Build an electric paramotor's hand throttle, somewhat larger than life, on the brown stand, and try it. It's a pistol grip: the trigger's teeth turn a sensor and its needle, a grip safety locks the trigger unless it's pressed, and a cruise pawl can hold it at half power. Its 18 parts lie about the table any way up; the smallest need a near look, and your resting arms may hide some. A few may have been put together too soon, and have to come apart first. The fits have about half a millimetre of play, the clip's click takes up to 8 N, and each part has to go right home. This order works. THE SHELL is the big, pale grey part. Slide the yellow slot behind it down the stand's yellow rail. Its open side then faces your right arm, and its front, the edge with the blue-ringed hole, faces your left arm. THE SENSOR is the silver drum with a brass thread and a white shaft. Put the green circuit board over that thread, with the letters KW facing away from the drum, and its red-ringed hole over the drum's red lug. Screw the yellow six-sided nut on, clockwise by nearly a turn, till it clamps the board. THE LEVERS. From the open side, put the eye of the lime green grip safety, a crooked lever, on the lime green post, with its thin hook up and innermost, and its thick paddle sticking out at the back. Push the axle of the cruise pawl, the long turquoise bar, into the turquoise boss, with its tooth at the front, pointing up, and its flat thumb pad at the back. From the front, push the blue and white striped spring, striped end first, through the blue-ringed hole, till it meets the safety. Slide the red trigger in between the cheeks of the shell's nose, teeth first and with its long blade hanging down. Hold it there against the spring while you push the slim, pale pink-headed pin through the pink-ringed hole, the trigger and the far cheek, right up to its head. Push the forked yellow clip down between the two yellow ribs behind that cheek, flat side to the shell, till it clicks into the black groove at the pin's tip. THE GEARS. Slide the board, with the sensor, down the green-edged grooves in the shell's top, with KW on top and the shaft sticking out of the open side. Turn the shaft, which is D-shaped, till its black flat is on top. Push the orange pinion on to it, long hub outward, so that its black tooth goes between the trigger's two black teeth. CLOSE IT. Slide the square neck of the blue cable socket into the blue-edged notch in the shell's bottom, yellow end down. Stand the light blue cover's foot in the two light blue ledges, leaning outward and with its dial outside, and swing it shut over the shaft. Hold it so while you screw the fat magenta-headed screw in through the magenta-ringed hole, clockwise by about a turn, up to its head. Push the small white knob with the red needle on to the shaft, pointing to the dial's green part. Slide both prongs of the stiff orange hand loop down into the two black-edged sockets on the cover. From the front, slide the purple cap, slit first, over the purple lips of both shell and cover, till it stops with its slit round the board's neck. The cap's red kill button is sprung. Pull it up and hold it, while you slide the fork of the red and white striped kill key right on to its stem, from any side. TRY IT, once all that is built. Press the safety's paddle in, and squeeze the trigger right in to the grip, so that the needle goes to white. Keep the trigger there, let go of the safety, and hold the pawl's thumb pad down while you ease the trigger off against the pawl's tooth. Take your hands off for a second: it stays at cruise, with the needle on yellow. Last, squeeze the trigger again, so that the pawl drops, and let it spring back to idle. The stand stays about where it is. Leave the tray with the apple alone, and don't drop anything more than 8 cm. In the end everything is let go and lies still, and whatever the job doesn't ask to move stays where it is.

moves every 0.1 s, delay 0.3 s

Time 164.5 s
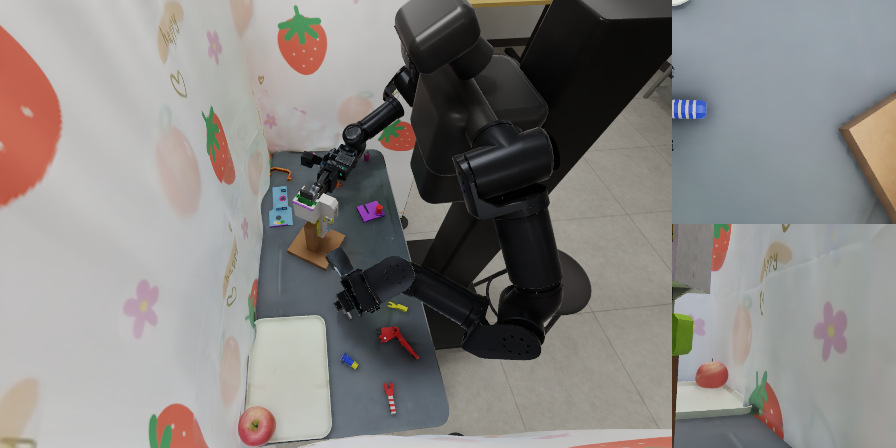C556 R482700409455499411495600502038e568659498 L510727335483596522585503552036e594654303

L499502500
hold
hold
hold
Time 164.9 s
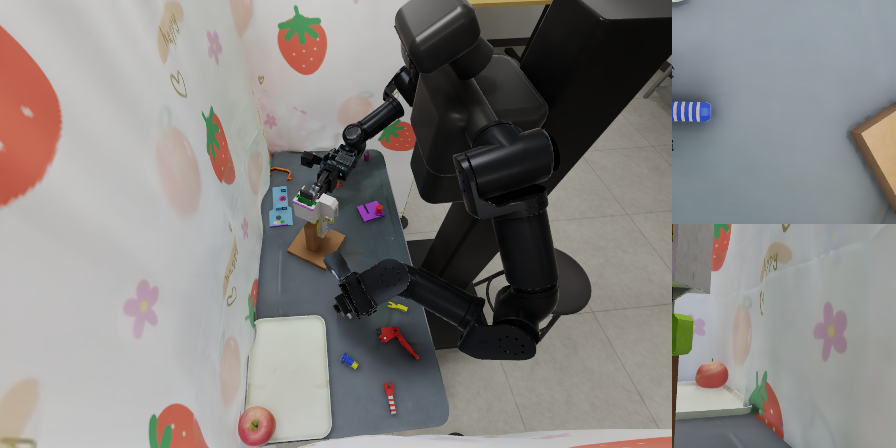C556 R482700409455499411495600502038e568659498 L510730334486597522585501552036e592655303

hold
L500507502
L499512504
L499510503
L498507503
L498507502
L499508502
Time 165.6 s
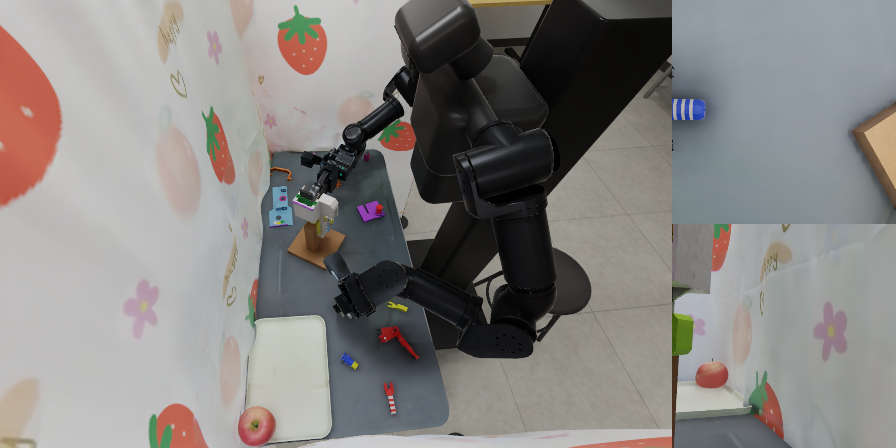C556 R482700409455499411495600502038e568659498 L510733335486597522585500552036e592656304

L499506501
L499506502
L499507502
L499506502
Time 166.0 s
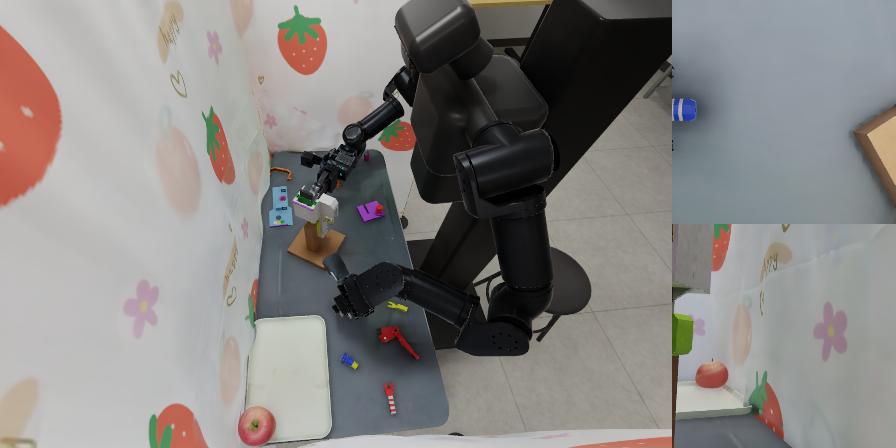C556 R482700409455499411495600502038e568659498 L509736336486597522585500552036e591657306

L499503501
hold
hold
hold
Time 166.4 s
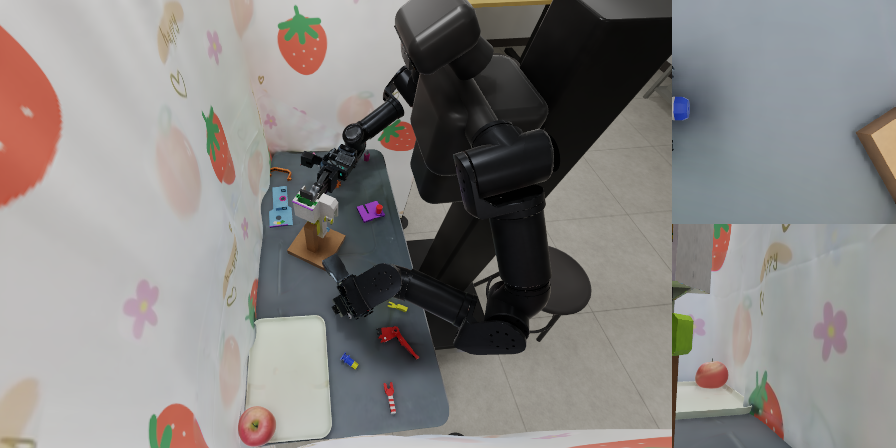C556 R482700409455499411495600502038e568659498 L509738336486597522585500552036e591658307

L500500500500500500464
L500500500500500500464
L500500500500500500476
L500500500500500500488
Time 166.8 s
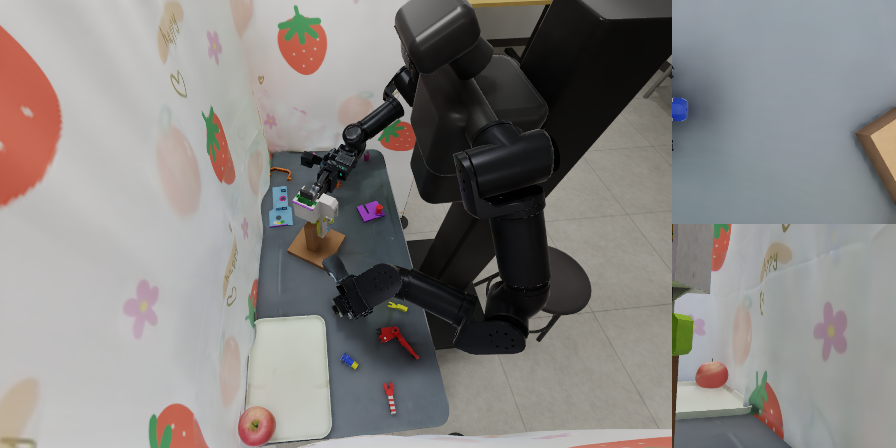C556 R482700409455499411495600502038e568659498 L509738336486597522585500552030e591658307

L500500500500500500488
L500500500500500500488
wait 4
R515500501497500503484 L500488501501500499490
R530500501494500505484 L501477503503500498490
R536505500494500504489 L498473503
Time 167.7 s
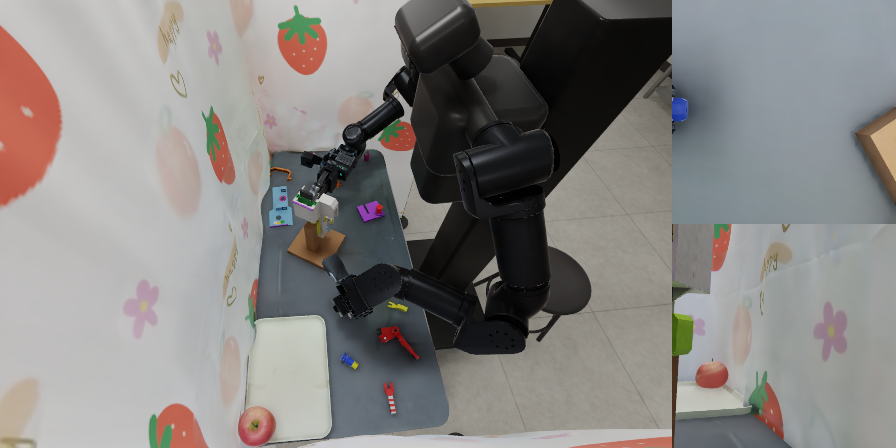C556 R482700409455499411495600502038e568659498 L509738336486597522585500552013e591658306

R536505499496502502500 L500480506506498497490
R537503499497503500500 L502485511510498494490
R537503499497502500500 L500487509509497495490
R537504499503502499500 L500488512509497495490
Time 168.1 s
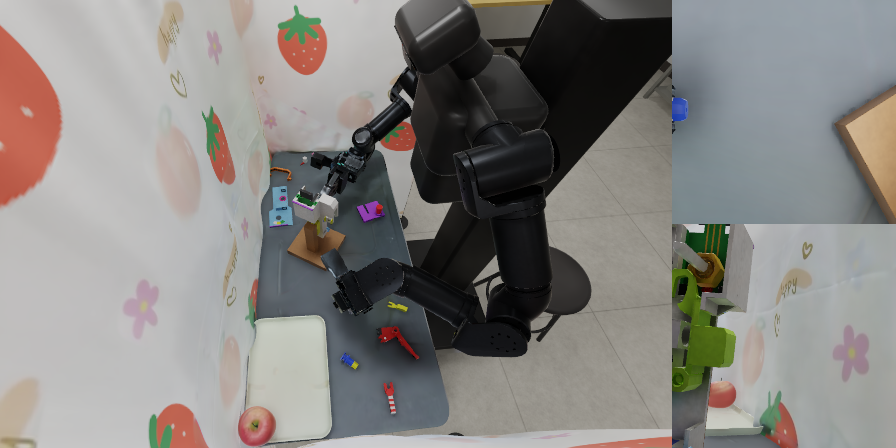C556 R492699410455489411488599495023e574658499 L510731338490596527585495552013e590657305

R537503499508503498500 L502489515511497494490
R536502500508503498500 L501491513510498494490
R537503501508502499500 L501492512509497494490
R538502501508502500500 L502492514510497494490
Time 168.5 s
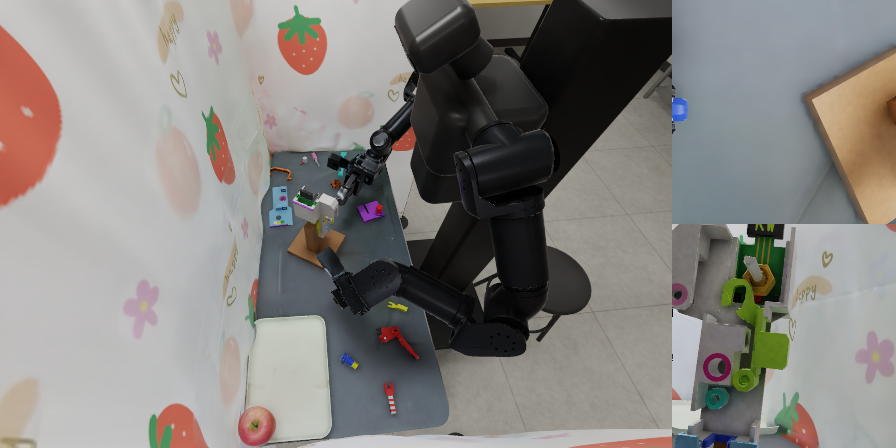C556 R506700409451490413487599496022e585654500 L511726344497591540582479553013e589657305

R536502501508502500500 L502493514510498494490
R537503500508502500500 L502493513510497494490
R539503499509502501500 L502493515510497493490
R537503498508502500500 L503494514509497493490
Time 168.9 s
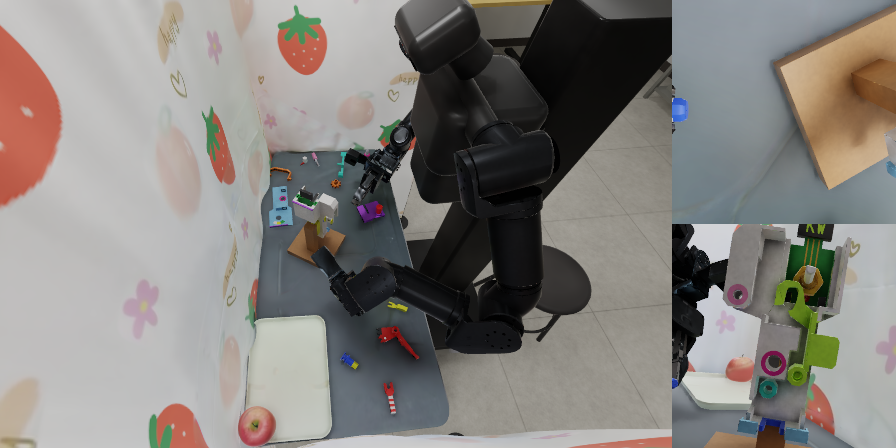C556 R520701410448500414486599509022e596646503 L512722351504584554578464551013e587659308

R529503489506502500500 L503493517511497493490
R523504481507502500500 L504491521514497491490
R512501486503501500500 L504491522515496490490
R504499495 L504491521515496491490
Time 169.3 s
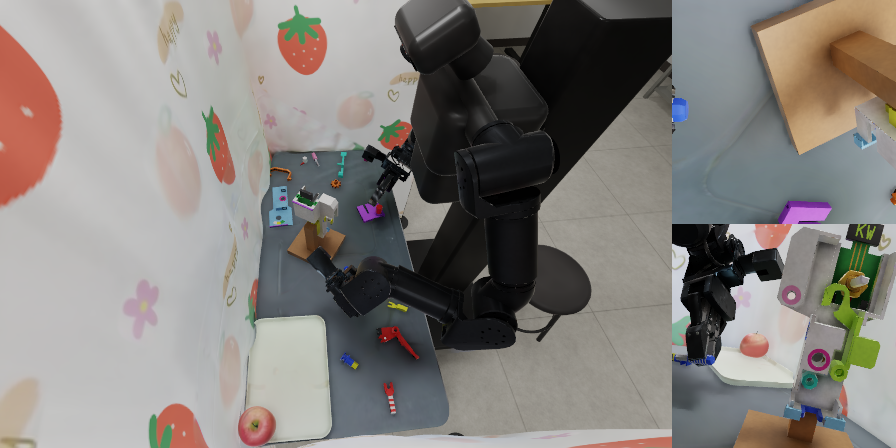C556 R533702409446510416484596522022e605639503 L514720357510574566572449547013e585661311

L504491522515496490490
L504491522515496490490e495503505
L504491522515496490490e495502504
L505493520514497490490
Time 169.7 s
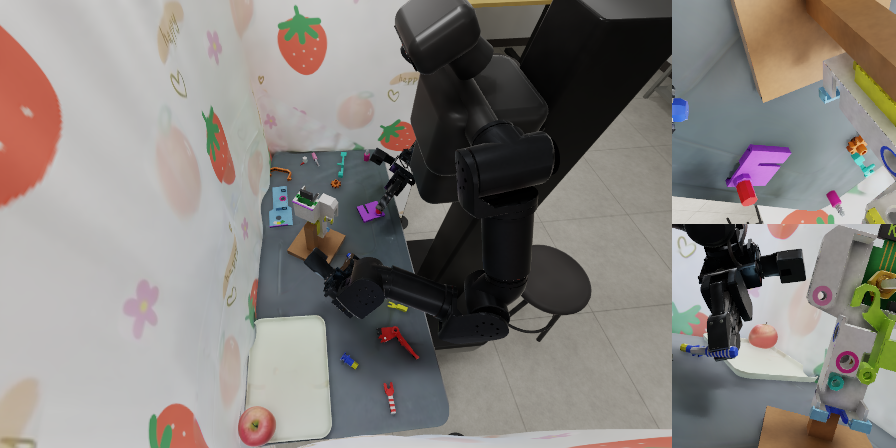C556 R538703405445513417484595526022e609638500 L516716367516556581561430537013e583664315

L505491523515497490490
L505491523515496490490
L505491522515496490490
L505491522515496490490e498502505
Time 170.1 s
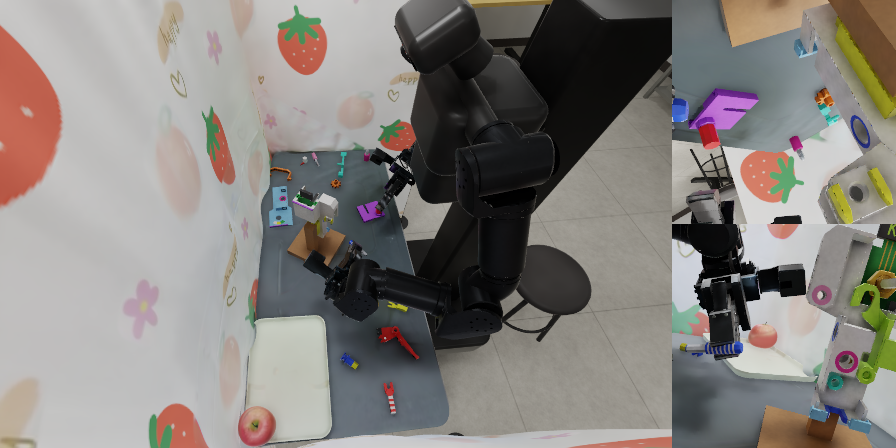C556 R538703405445513417484595526022e609638500 L518712377518534592549415522013e582665319

L506492522515496490490e498501503
L506494519514497490490
L505493520514497490490
L505493519512498492490
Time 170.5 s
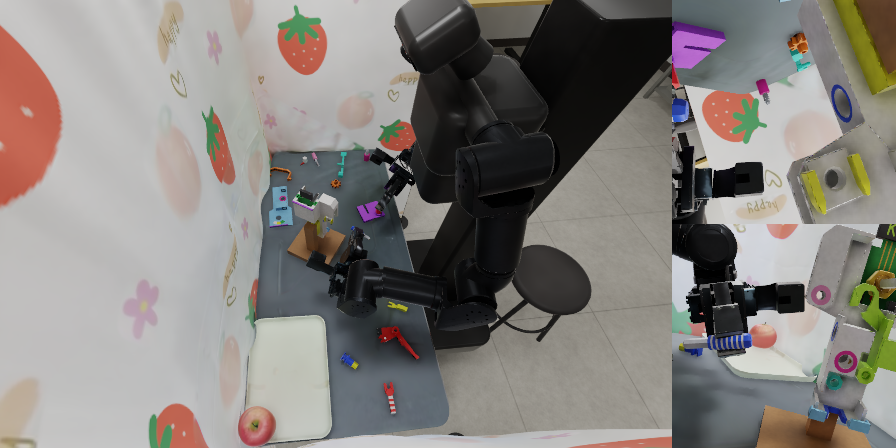C556 R538703405445513417484595526022e609638500 L520707387515509598535406503013e581667325

L504496514509498494490e498500501
L503498508505499496490e498498493
L503501504503500497490
L502498506505499497490
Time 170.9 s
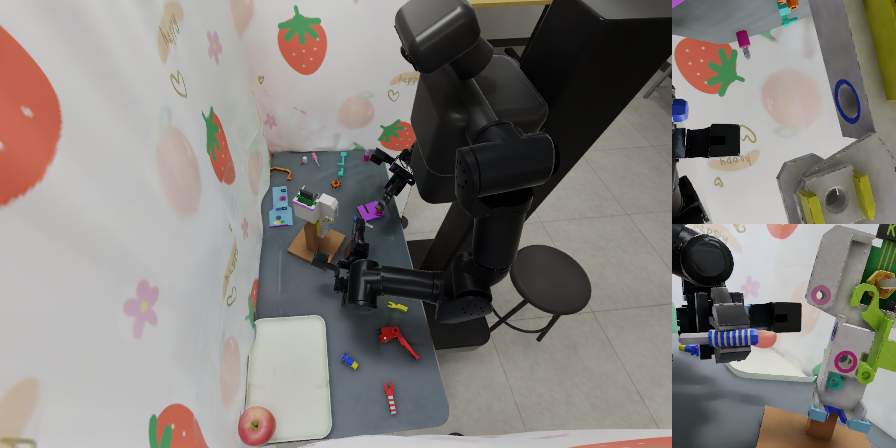C556 R538703405445513417484595526022e609638500 L522704395511489599524404486013e581669329

L503497507505499497490
L503497507504499497490e498499497
L503497507505499497490e497499495
L503500504504500497490
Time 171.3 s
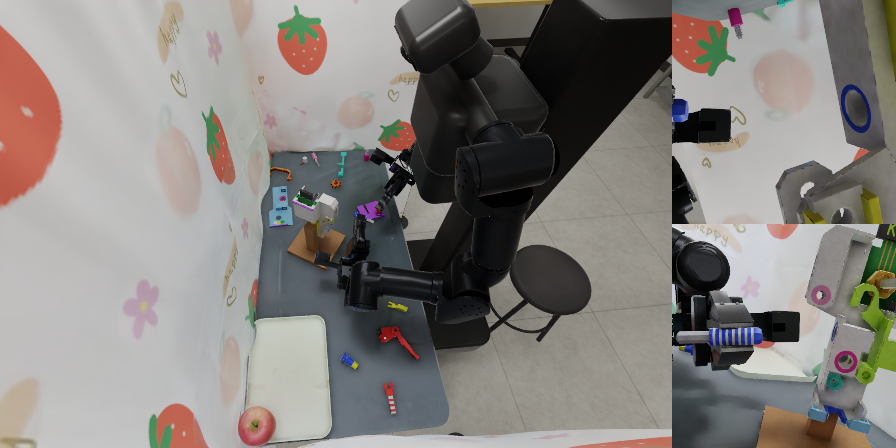C556 R538703405445513417484595526022e609638500 L523703397509482598520404480013e580669328

L502500504503500497490
L501499502
hold
hold
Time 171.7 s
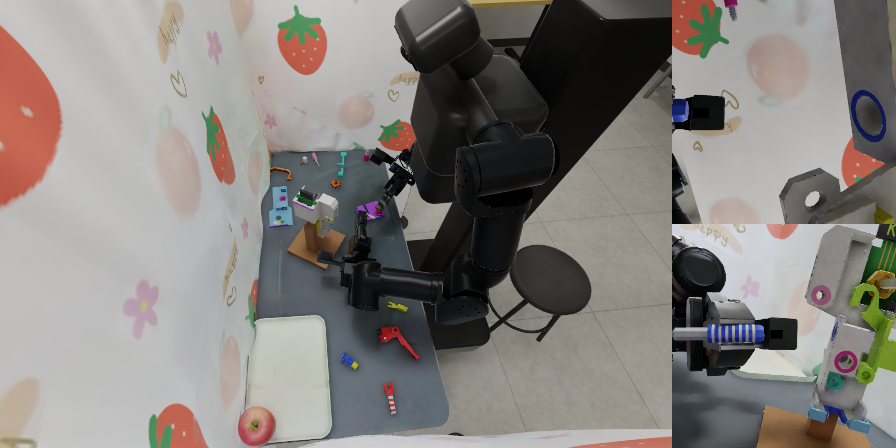C556 R538703405445513417484595526022e609638500 L523702400507475597516405474013e580669328

hold
R495502493500501500500
R491503487500502501500
R492501489
R493501491
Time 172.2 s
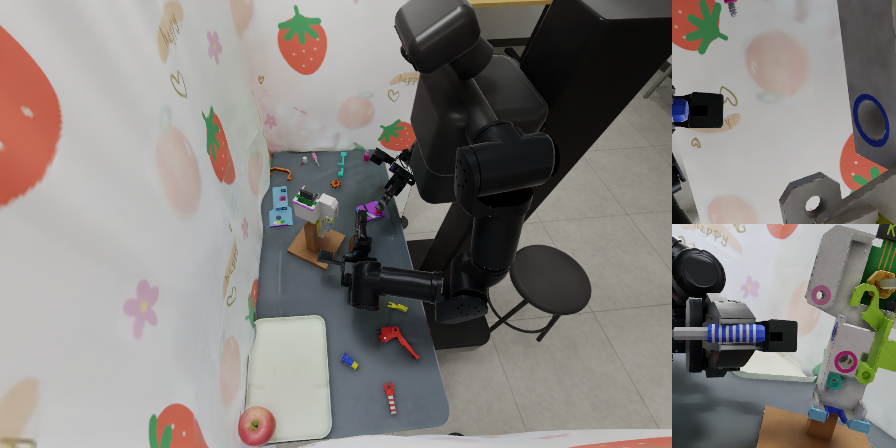C556 R538703405445513418484595526022e609639500 L524702400507474596515405473013e580669329

R494502492
R494501491
R495501493
R496501495
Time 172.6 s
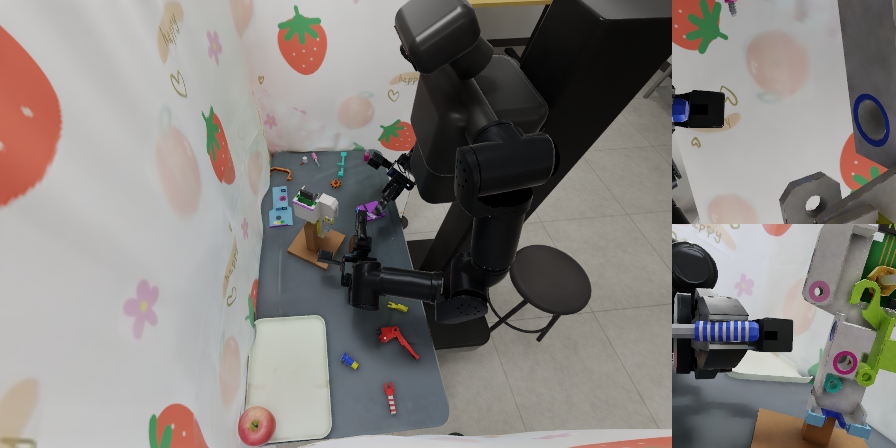C556 R535704401443513419484595526022e608642496 L524702400507474596515405473013e580669329

R497501495
R497501494
R496501494
R497501496
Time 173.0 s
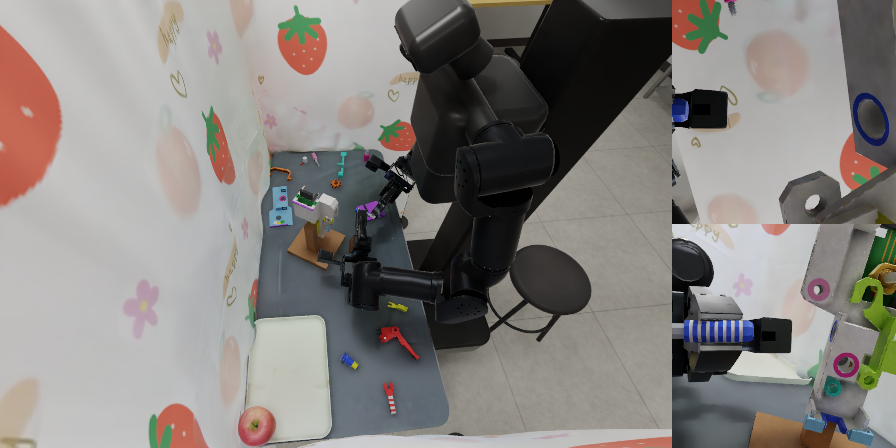C556 R533704398443512419484595526022e608644495 L524702400507474596515405473013e580669329

hold
hold
hold
hold
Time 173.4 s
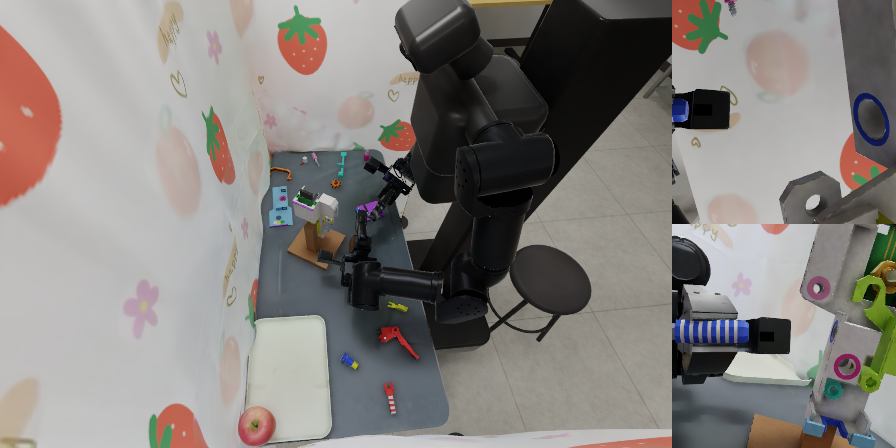C556 R531704396443512419484595526022e607646493 L524702400507474596515405473013e580669329

R501501500500500500478
R501500500500500500478
R500500500500500500489
R500500500500500500493
R500500500500500500493
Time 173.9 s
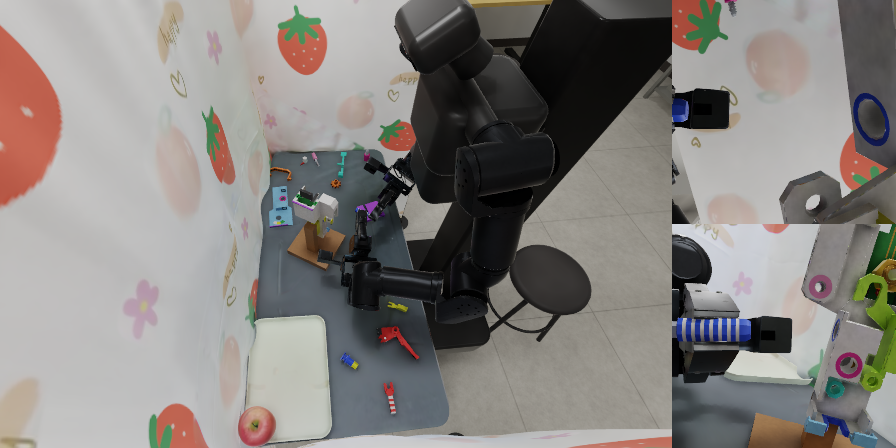C556 R532704396443513418484595526011e607646493 L524702400507474596515405473013e580669329

R500500500500500500493
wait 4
L500500500500500500514
L500500500500500500510
L499504486498500501508
L498508471497500501500
L497508476497500501500e495494479
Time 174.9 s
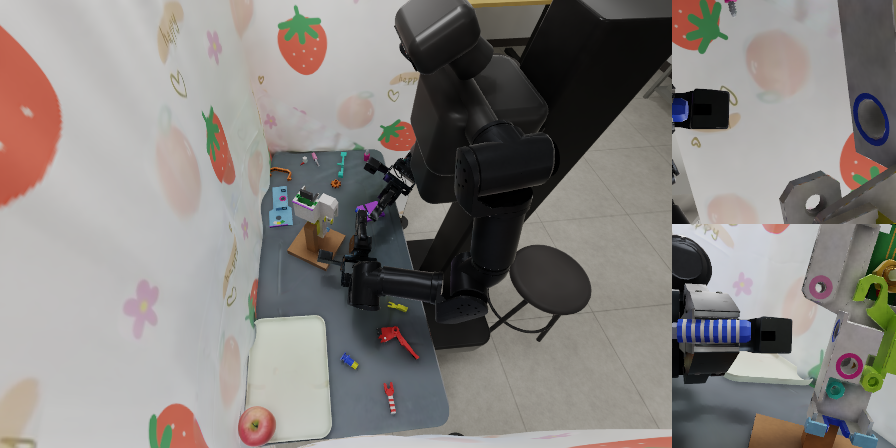C556 R532704396444513418484595526009e607646493 L524702400507474596515405473018e580668328

L497505487491500504500e501494482
L500503492485501507500
L500499490483500508500
L501498489483500508500
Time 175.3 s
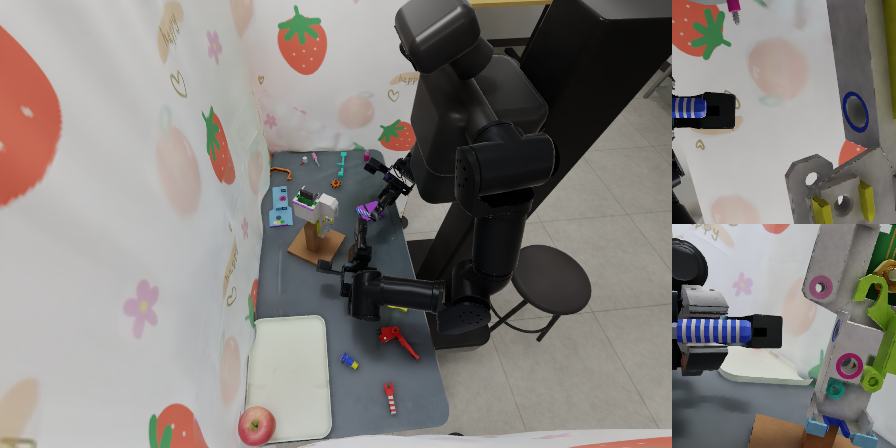C556 R532704396444513418484595526009e607646493 L523704393507478597517404477022e580667322

L500496490484501508500
L500496491484501508500
R491497496493501499493 L500495492483500508500
R483494492486502499493 L500494492483500508500
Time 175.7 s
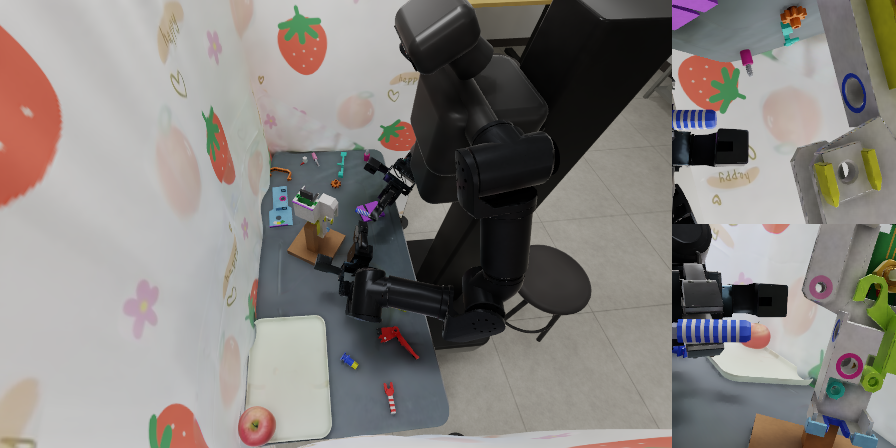C556 R532704396444513418484595526009e607646493 L523704389509503600527404500022e584665317

R477492490484503500493 L500493492484500508500
R477492489484503499493 L500493492484500508500
R477493489484503499493 L500493493484500508500
R477493489484503499493 L499492494483501508500e499497494
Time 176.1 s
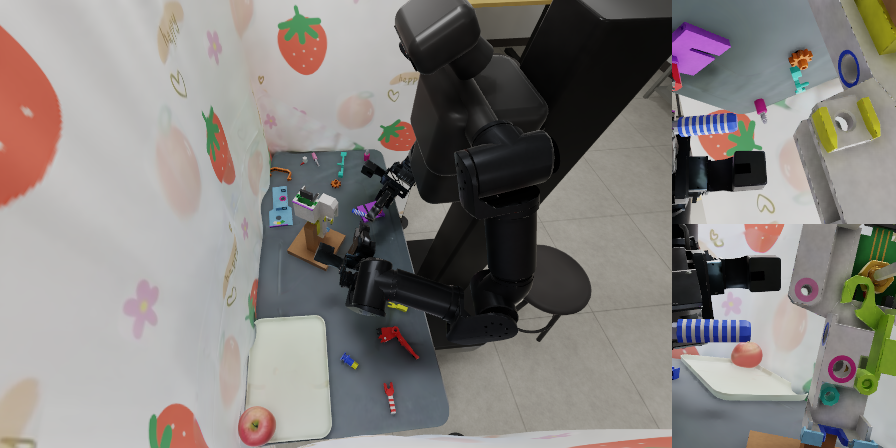C556 R528703394442503419486598513009e605649490 L523702386508528596537410523022e587663315

R477494488484503499493 L499491495484501508500e497499496
R477494487484503499493 L498491492484501508500
R474497484489502500493 L498492493484500508500
R474498482494501500493e475516487 L496494490485500508500
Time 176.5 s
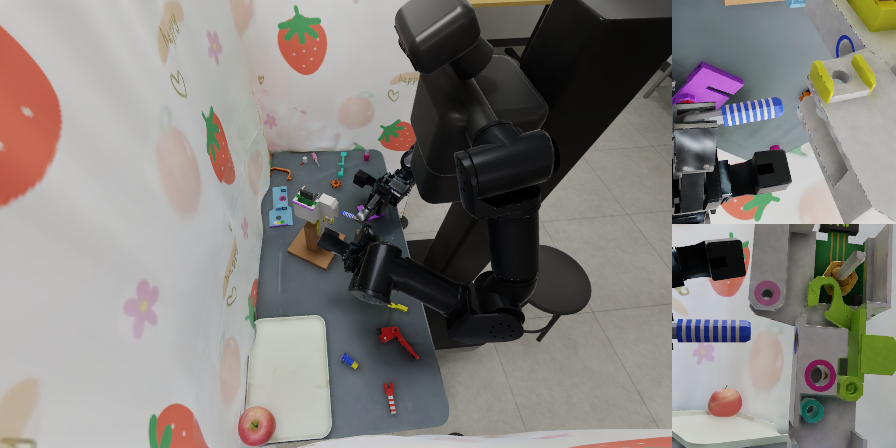C556 R519700390438485423488599490009e600656483 L524699383505551586546422543022e588662313

R480497486496501500493e478511495 L496497491489500506500
R492498492 L497497492488500506500
R498500498 L499496492485501507500
L498497489484501507500e482490483
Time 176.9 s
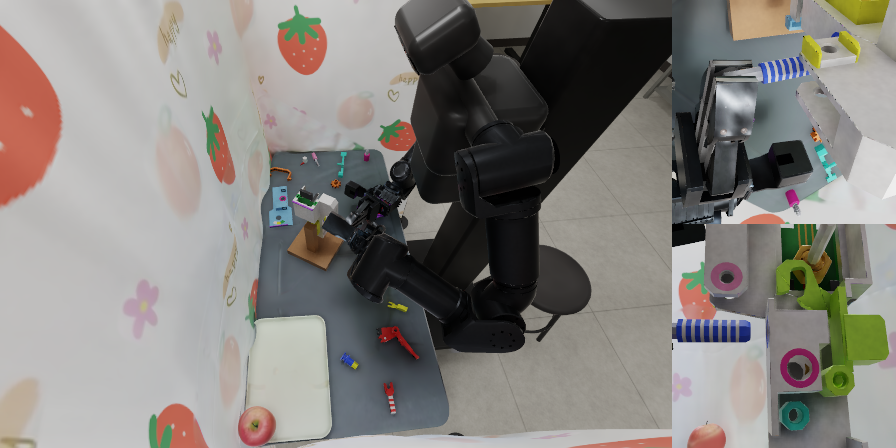C556 R510699384436475428489597477009e593662476 L523697381499568573553438558022e585659307

L498498489484501507500e482487481
Re493501508 L499501489483501507500
Re491501509 L500502489483501508500
L500502491485501507500e480482480
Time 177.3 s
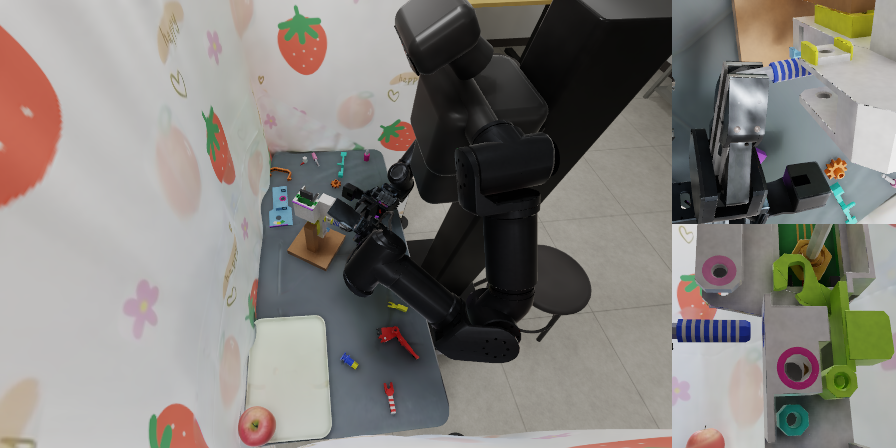C556 R509698383436474428489596476009e590663476 L523695377492581557558457569022e579656301

L500502493487501506500e479481481
L501502493489501505500
L501502494490501504500
L500502493488501505500e482492495
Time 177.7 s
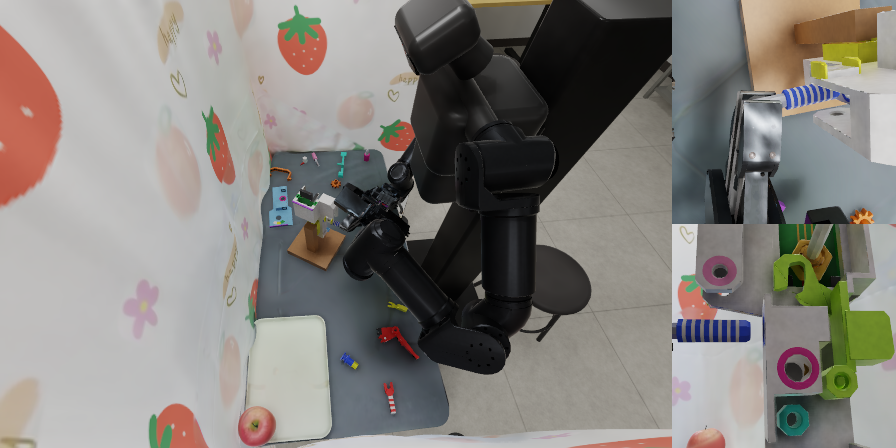C556 R509698383436474427488596476009e588663478 L523696373483591537561480576022e572650294

Re493501507 L499502494489501505500e481490494
Re493501506 L500501497494501503500
hold
hold
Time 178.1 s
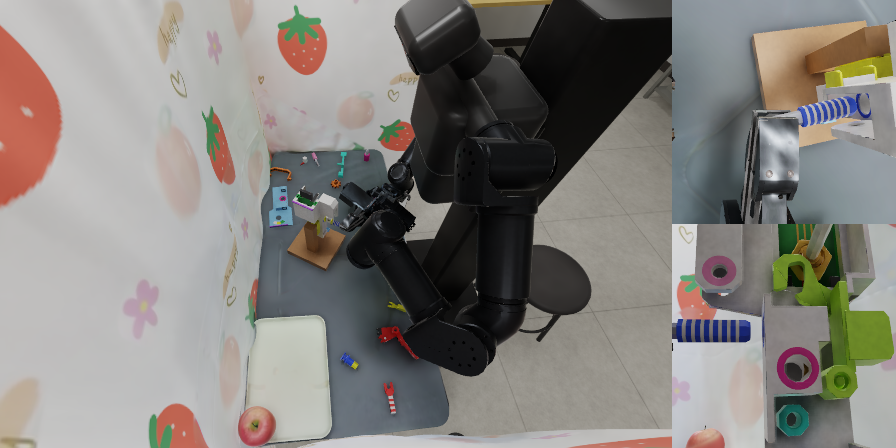C556 R508698383436474428489596476009e588663478 L523697370477595522563497578022e566647292

hold
hold
hold
hold
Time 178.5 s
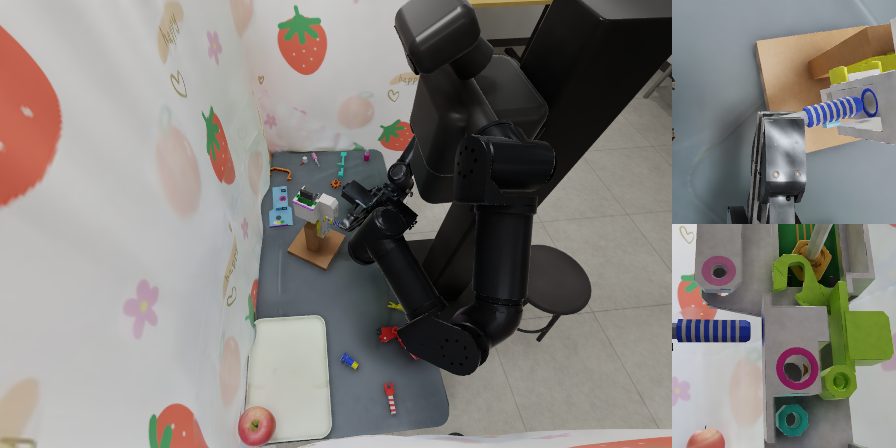C556 R509698383436474427488596476009e586664479 L524697370476595520563500577022e564646291

hold
hold
R499500500500501500492
R498500500500502500492
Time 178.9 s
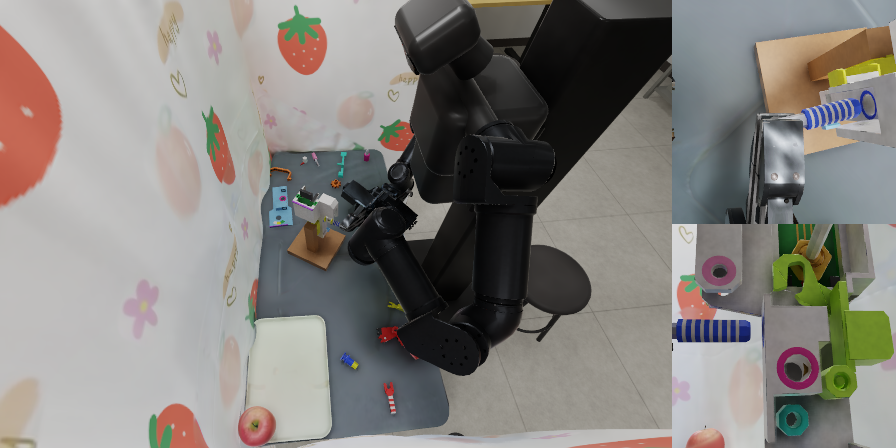C556 R509698383436474428488596476009e586664479 L523697369476595519563501578022e564646291

R498499500500502500492
R498499500500503500492
R498499500
R498499500e495501503
R497500501e493501506
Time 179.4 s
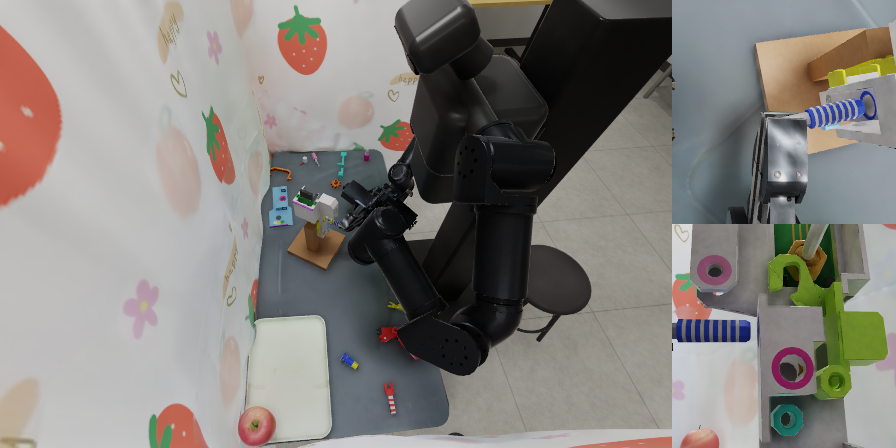C556 R508698383434474429488596476009e586664479 L523697369476595519563501578022e564646291

R498500500
R498500501
R498500502
R498500502
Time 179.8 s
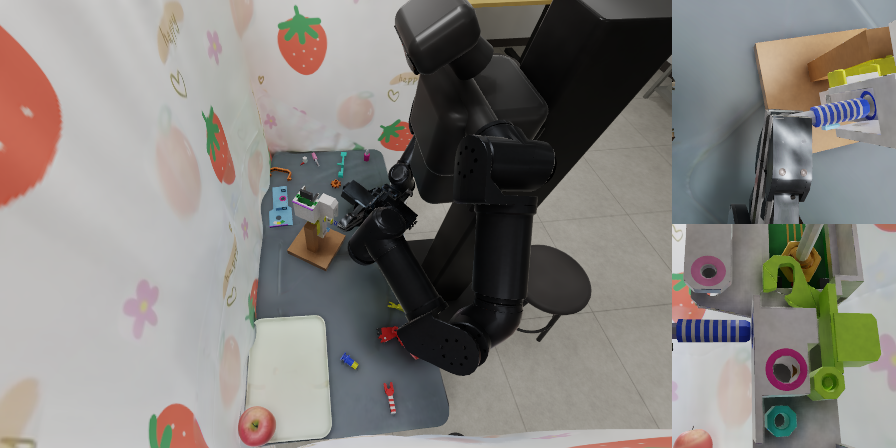C556 R507698383433474430488596476009e585664479 L523697369476595519563501578022e564646291

R497499501
R495499502
R493499504
R494500504
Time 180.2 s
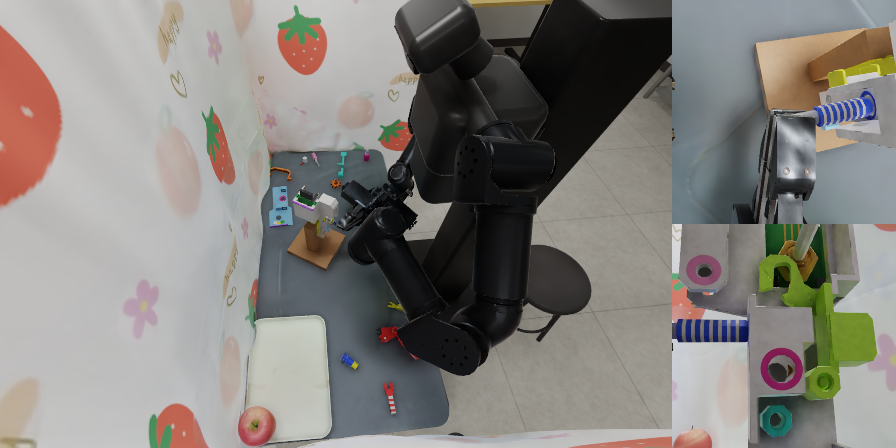C556 R506698384433474430488596477009e585664480 L523697369476595519563501578022e564646291

R493500504e492501505
R492500504e491501506
R495500502
R495500502
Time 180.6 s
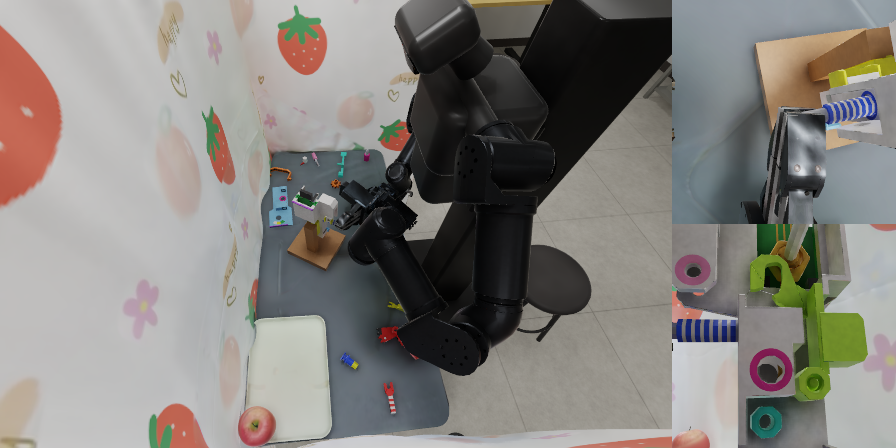C556 R504698385433474430488596476009e584664480 L523697369476595519563501578022e564646291

R494500503
R495500503
R494500504
R493500504
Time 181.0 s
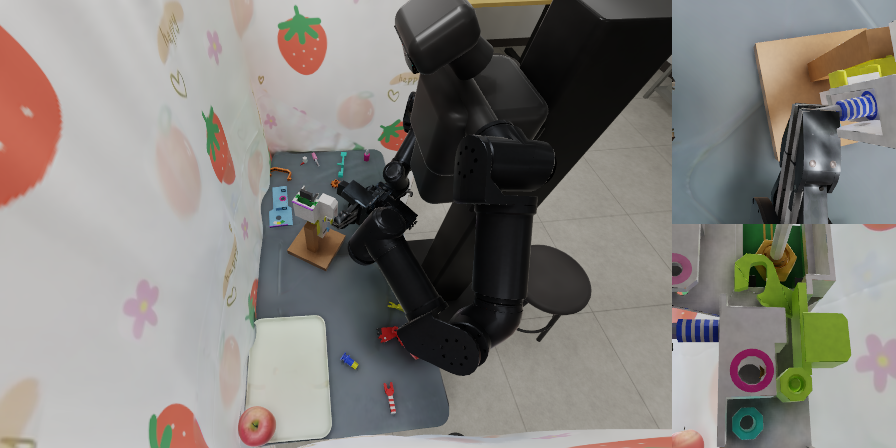C556 R502698386433474430488596476009e581664482 L523697369476595519563501578022e564646291

R494500503
R494500503
R494500503
R494500503
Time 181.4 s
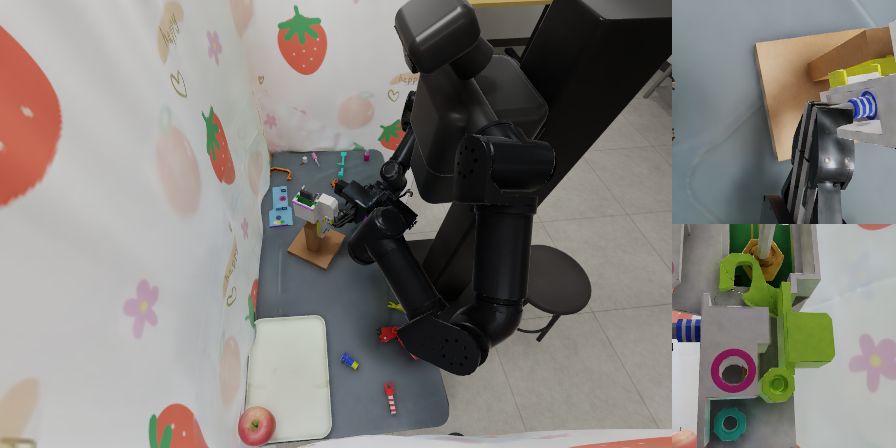C556 R500698387433474430488596476009e580665482 L523697369476595519563501578022e564646291

R496500502
R497500502
R497500502
R497500502
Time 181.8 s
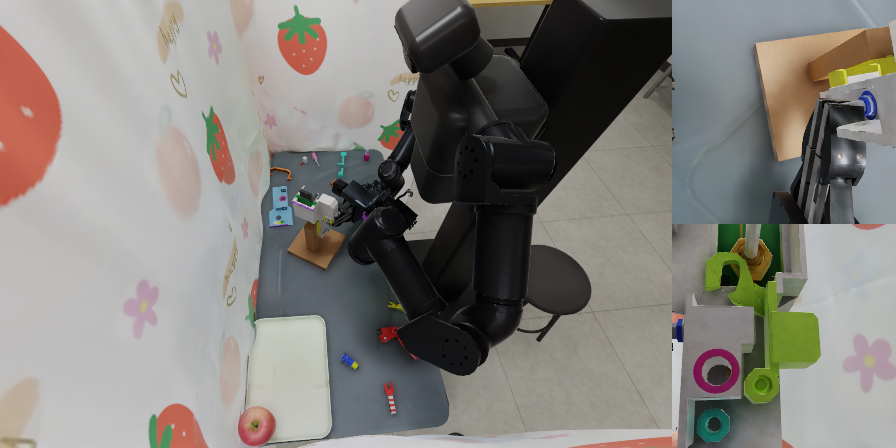C556 R498698388433474430488596476009e579665483 L523697369476595519563501578022e564646291

R497500502
R497500502
R498500501
hold
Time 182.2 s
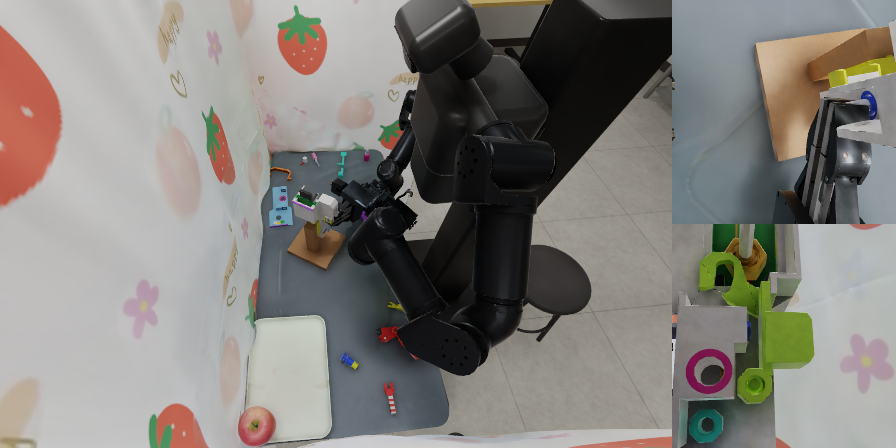C556 R497698388433474430488596476009e578665483 L523697369476595519563501578022e564646291

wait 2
R500500500500500500514
R500500500500500500509
R509504512501501498506
R517509523503501497500
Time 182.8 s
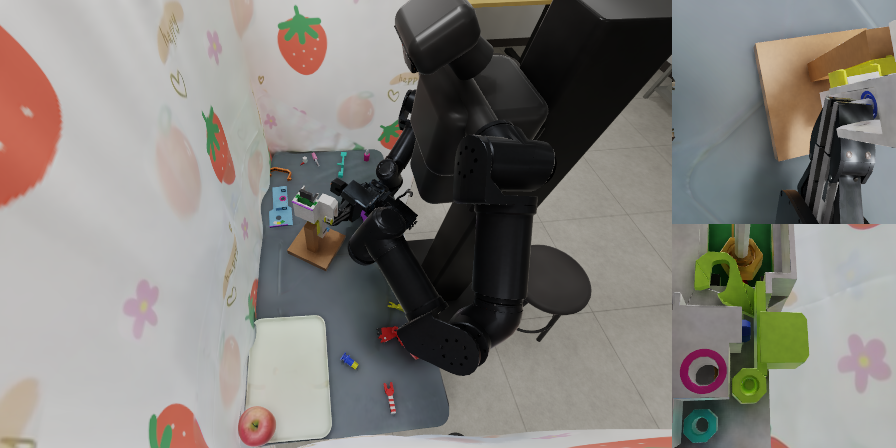C556 R497698389433474430488596476010e578665483 L523697369476595519563501578022e564646291

R517510521503501497500
R510510521506504494500
R504511525510506490500
R503512530512507488500
